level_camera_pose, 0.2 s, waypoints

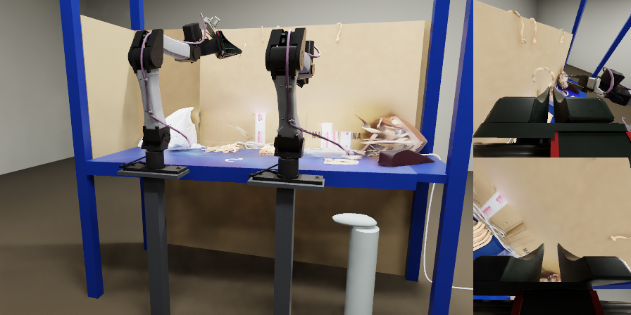R 251 -53 1395, -11 0 99, 50 -86 6, 30. L 7 -167 1453, 93 -22 29, 25 -18 -95, 6. Camera 268, 0 19 98, 100 0 0
R563487599489500599550414506030 L502458613593478529525482405006

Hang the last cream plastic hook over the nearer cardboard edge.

R556491599476510597548415521030 L502450620587466535526471408000
